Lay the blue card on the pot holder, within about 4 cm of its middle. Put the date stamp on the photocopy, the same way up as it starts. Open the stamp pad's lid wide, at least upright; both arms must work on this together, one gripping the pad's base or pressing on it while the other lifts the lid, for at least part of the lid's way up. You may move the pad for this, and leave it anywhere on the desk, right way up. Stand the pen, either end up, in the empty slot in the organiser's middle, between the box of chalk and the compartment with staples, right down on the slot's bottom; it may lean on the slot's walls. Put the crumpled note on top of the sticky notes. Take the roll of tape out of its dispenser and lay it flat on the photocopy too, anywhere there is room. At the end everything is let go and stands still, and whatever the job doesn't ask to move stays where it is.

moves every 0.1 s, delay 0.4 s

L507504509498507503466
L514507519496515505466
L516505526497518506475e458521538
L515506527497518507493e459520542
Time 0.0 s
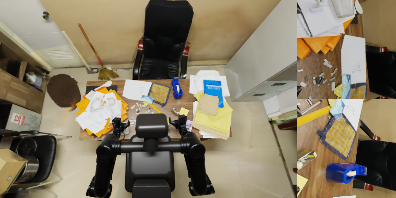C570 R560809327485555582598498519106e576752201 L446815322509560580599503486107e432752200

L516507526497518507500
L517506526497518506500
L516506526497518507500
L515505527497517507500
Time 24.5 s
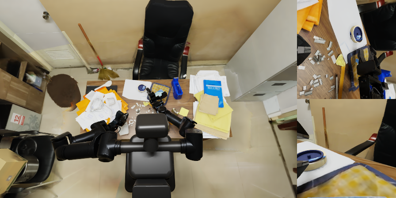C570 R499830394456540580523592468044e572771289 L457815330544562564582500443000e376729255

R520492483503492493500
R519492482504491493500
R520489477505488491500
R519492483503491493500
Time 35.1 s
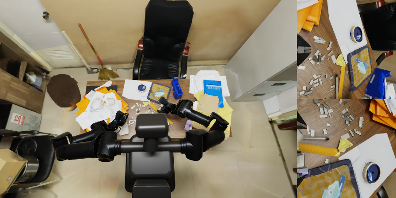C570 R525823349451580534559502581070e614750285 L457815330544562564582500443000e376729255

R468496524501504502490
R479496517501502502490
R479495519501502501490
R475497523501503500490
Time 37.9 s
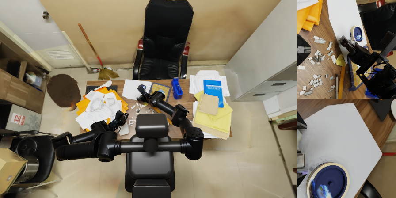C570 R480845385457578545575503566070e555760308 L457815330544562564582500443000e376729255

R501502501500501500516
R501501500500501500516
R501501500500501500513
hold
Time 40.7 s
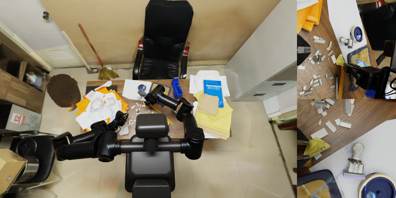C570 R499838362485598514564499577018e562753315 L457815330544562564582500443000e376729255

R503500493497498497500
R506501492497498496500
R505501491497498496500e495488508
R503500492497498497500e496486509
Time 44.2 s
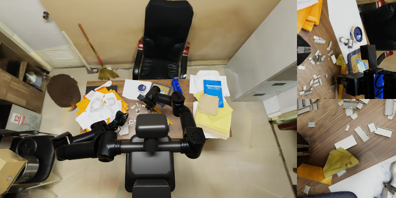C570 R507847351504600497557500582006e553744321 L457815330544562564582500443000e376729255

R503503499
R504503499
R504503499
R503503499
R503503499
R503503499
R504503499
R504503499
R504493498501499502494
R504482497501498503494
R504473495502497510494
R502468495504495516494
R507468494504494517494
R506468493504494517494
R505467493505494517494
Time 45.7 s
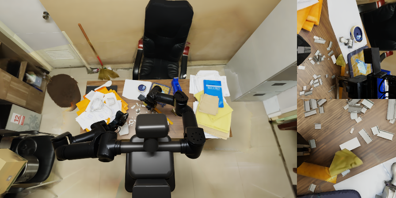C570 R507843349500600499555501584006e560743322 L457815330544562564582500443000e376729255

R506467493505494517494
R507468492505494517494
R508468492505494517494
R508471489504494516494
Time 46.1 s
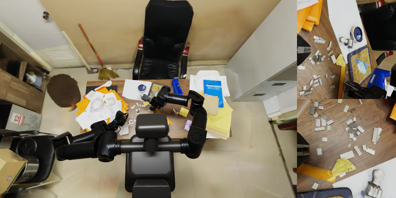C570 R508830346475597504546508588006e584740320 L457815330544562564582500443000e376729255

R509474487504494516494
R510477484504494516494e538495466
R513481481503495516494e535497463
R512484478503495516494
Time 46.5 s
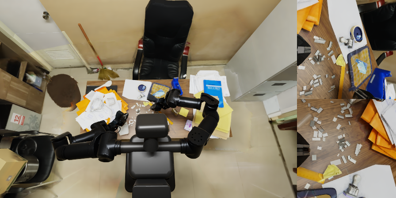C570 R509816344451587508535511593006e603735312 L457815330544562564582500443000e376729255

R514487476503495516494
R515491472503495516494
R517495471503495516494
R517498468502494515494
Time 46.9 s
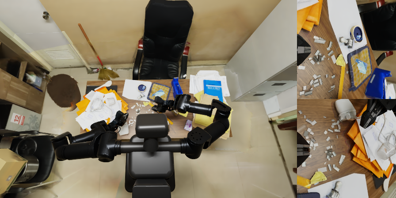C570 R511806338430571508523511597006e618732299 L457815330544562564582500443000e376729255

R519501469502495515494
R519500468502495516494
R519502467502494515494
R517503468502494515494
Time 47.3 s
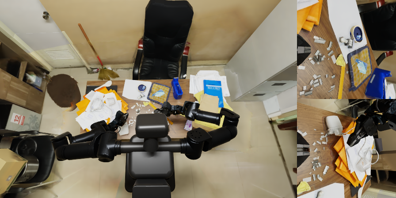C570 R515799328414550506511507599006e626730286 L457815330544562564582500443000e376729255

R516503470502495515494
R509515479501497509494
R502525489
R497527495e488523498
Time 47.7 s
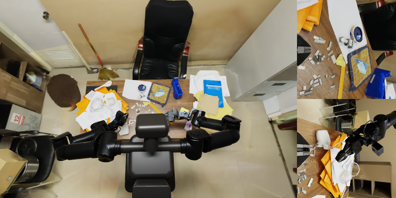C570 R522797316404527499500502600006e629731279 L457815330544562564582500443000e376729255

R495529497e486525498
R494528498
R494524497
R495518499
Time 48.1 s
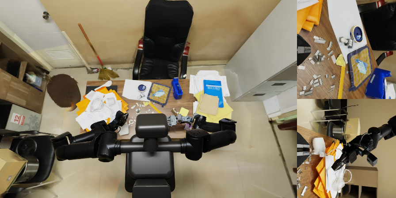C570 R525803309401516496496499600006e626738278 L457815330544562564582500443000e376729255

R496514499
R497509499
R498507499
R498507499
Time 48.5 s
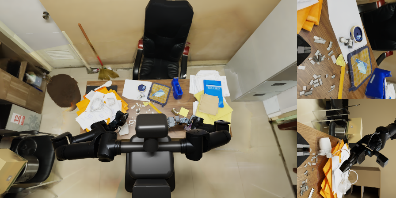C570 R523813309401516496496500600006e621746278 L457815330544562564582500443000e376729255

R498508499
R498507499
R498506499
R498506499
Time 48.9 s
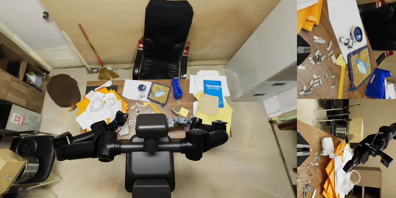C570 R522817309401516496496500600006e618749278 L457815330544562564582500443000e376729255

R499505499
R500503499500499500514
R500501500500500500511
R499500501500500500508
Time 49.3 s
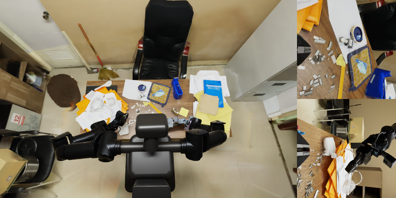C570 R521820309401516496496500600006e617751279 L457815330544562564582500443000e376729255

hold
hold
hold
hold
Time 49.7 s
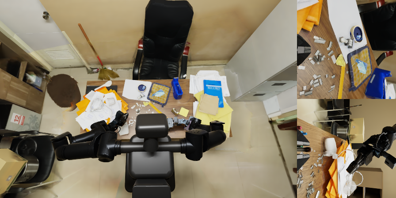C570 R521821309401517496495500600015e616752279 L457815330544562564582500443000e376729255

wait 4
R513493500
R526486501
R525479505497505498500
R515474506495509495500
R503474508493511493540
R496477513491513492540
R489484519491513492540
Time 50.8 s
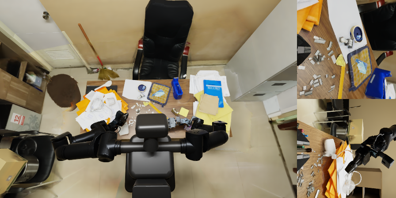C570 R527817309401517496497501600016e619748277 L457815330544562564582500443000e376729255

R485492525491513492527
R482495528492513492515
R481495529492512492506
R480495529492512492500
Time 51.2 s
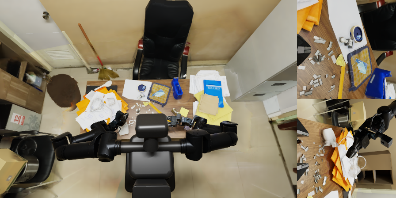C570 R527809314405528511515513598052e628736274 L457815330544562564582500443000e376729255

R479494530493513492500e492509512
R479494529492513493500e489512514
R479495528491513493500
R479496528492512492500
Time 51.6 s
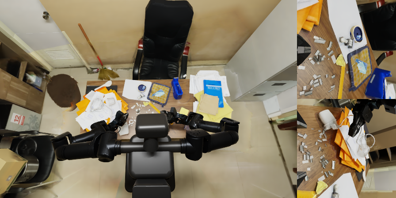C570 R521809325413543524537524590073e628734277 L457815330544562564582500443000e376729255

R478493531493512493500
R478494531493512493500
R479496531492513492500
R479497531492513492500
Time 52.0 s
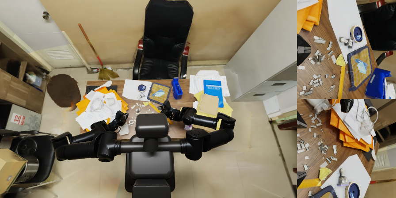C570 R514810337426558534558530576073e623738284 L457815330544562564582500443000e376729255

R480497531492512492500
R482501528492513492500
R483503526492513492500e462515519
R485509521491513492500e461515515
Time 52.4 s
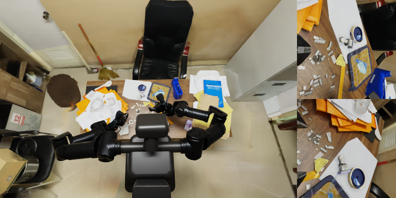C570 R507810348442572538575531558073e613744296 L457815330544562564582500443000e376729255

R486512519491514492500
R489518514491513491500
R490518513491513492500
R493523510491514492500
